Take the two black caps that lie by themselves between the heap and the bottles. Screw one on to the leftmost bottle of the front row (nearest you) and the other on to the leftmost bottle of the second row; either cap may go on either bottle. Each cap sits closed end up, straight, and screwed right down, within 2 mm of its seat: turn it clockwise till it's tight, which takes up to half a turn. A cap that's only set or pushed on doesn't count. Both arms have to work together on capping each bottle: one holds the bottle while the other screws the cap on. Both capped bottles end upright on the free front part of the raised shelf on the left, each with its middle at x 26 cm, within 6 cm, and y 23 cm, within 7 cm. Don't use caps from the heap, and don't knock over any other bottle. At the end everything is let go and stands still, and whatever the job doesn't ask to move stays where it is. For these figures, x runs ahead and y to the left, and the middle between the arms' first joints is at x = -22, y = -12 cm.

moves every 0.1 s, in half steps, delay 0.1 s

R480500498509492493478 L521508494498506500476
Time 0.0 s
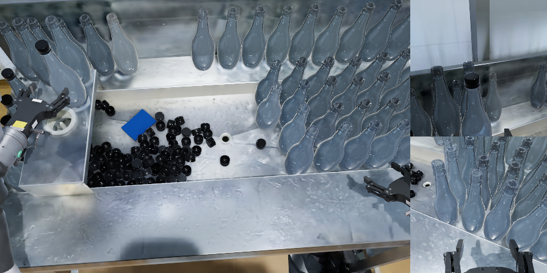C564 R605699326466556576590495543071e608708211 L416668363520527594598501479071e400705242

R462500498517482488478 L543516486494512501476
R426504493528468477486e476506456 L581532473488522503484
R400506491539460468500e469504441 L608540466486528503500
R379512485548456460500 L626554468479536506500e470470495
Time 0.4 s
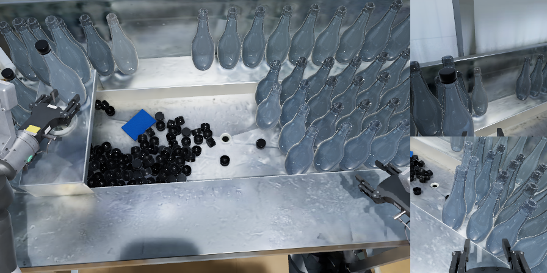C564 R595697326461546579579474555049e605710207 L427673360530533590595501468047e399704242

R367512486556454459500 L632562468475540510500e459450508
R361506487560454459500 L621570475472542519500
R362504489562458458500e465508471 L626574480472546521500
R377482509559460451500e503504512 L622572485473546526500
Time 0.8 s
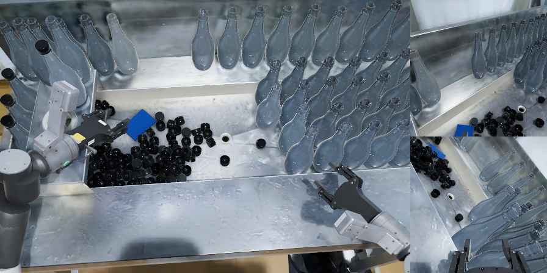C564 R568698324447526581543427553049e596713200 L455686353551551569581499441047e395696246

R389466526553462447500 L622570485475548528500e502418585
R409430554554460439500 L622570485477546528500e518420590
R421414569553460433500 L618574489481544528500
R430404580557462429500 L615584491485542527500
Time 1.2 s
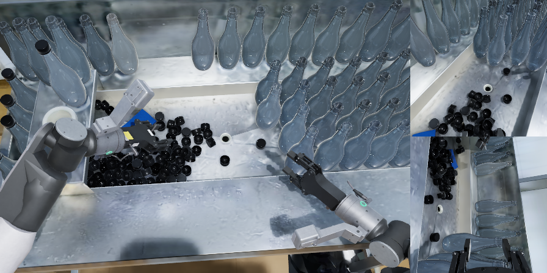C564 R548690331435522573495403525049e603711213 L480702349558572539557499418047e397683262

R430402580559460429500 L609594492490538525500
R432400580560458433500 L599598493492534521500
R436398580562458436500 L591596494492530519500
R443402575560462441500 L567572496495520516500e564482546
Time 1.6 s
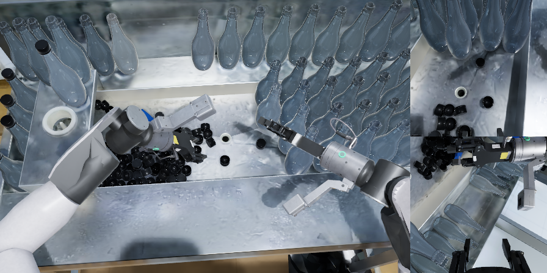C564 R533674346427528562449417477049e616697246 L501721348553583519533500406047e410677277

R441400573559462447500 L549550497497514512500e547484531
R449416551543470466500 L520524502499506506500
R461438532528478481500e474454564 L506508501
R480468516513490491500e502462524
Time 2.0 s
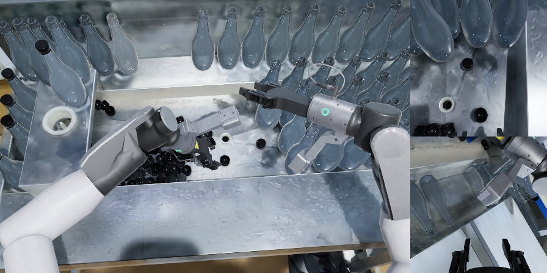C564 R524660359423533555436452440049e607689271 L510730347548587512525500403047e419675283

R499490506
hold
hold
hold
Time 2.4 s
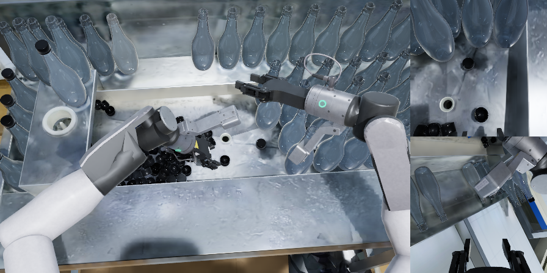C564 R522657360423533554436456437049e607685274 L510730347549587512525500403047e419675283

L510514501
L518528504
L528546503
L532554505
L524544500
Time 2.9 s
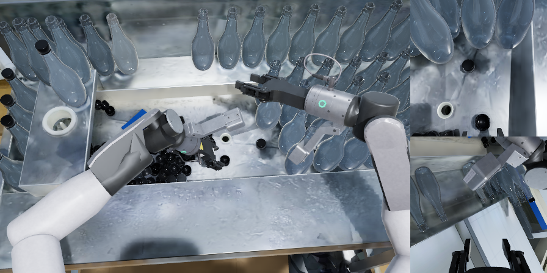C564 R522657360423533554436456437049e607684274 L514736348549586513525500403047e422678284

L516530501
L510522503
L510522501
L506514501
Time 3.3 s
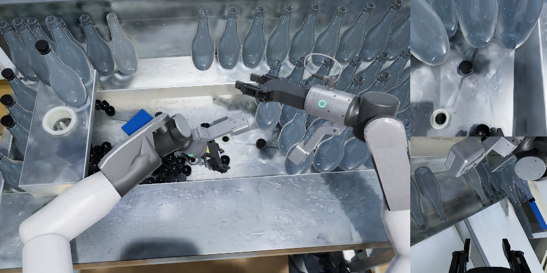C564 R522657360423533554436456437049e607684274 L517742349549586512525500403047e426680284

L502506500
hold
hold
R494490499509494491500 L500502500500502500460
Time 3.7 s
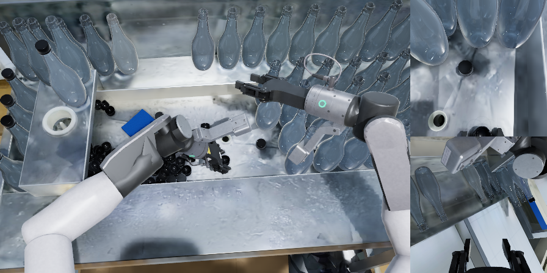C564 R522657360423533554436456437049e607684274 L517743349549586512525500403047e427681284

R490482497518488480500 L500502500500502500460
R478462494529476465500e512418523 L500500500500500502467
R472450493539468451500e520378524 L500500500500500500473
R476434496548462440500 L492482497500500500473
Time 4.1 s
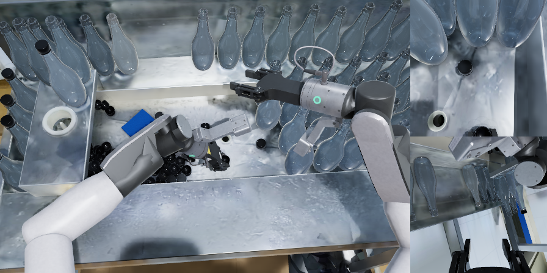C564 R519654359423539550439478424049e607675277 L517743349549587512524500403029e426680284

R470426495554456435500 L480466496500500500473
R473430489560448435500e492344503 L471430493501498486490
R480434482562442440500e489364493 L463408488500494476490
R505464472559452469500 L457392486498490458490
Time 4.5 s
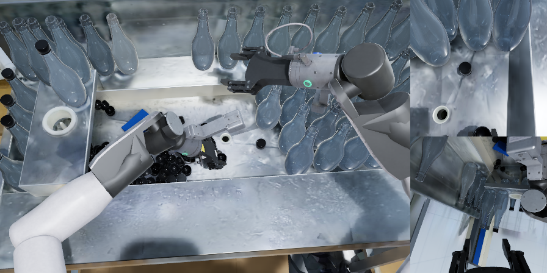C564 R513644358426551543465524410049e608651280 L515736348552585512524499403029e422679283

R516498461555456495500 L462384480497490442490
R541548450547464516500 L456384482494488435490
R550570440541468532500e587574386 L456386480490490435490
R558584441533472535500e571558384 L467388483486494436490
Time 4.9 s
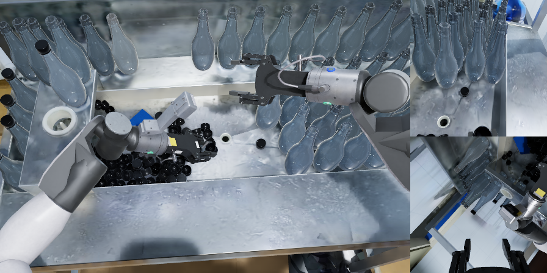C564 R516642348413534536496568427049e617652268 L506708343583555514527483405029e405684270

R553582447529476533500 L481388486482496436490
R540566464520486524500 L505392490480496436490
R527554474508492517500 L518396496478498436490
R511528487503494508500 L534396497476502435490
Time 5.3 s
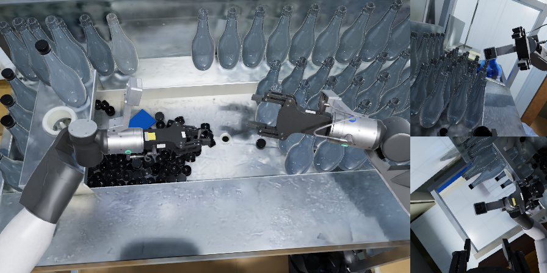C564 R524653338404507526490581442049e627660252 L505684341599512512516460410029e402692262

R504518498 L538398500476504435490
R502504500 L536406497477508442490
R500504500 L534414499479510448490
L524434500486508460490e561538510
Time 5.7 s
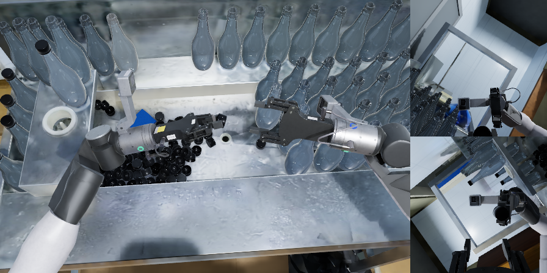C564 R526655337403505524490581442049e627660250 L512663340595470509490443418029e412701263

L518456500491508471490e550528507
L506478501493504485490
L502492500
hold
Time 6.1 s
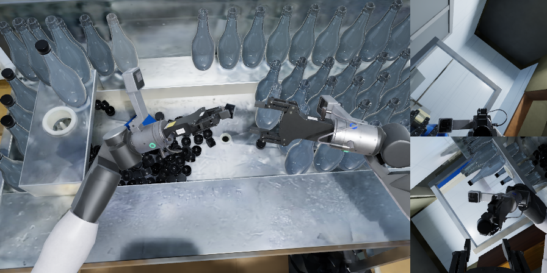C564 R526656337403505524490581442049e627660250 L515655340589455508478441422028e420706265

hold
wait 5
R481500508
R462500517
R450498515
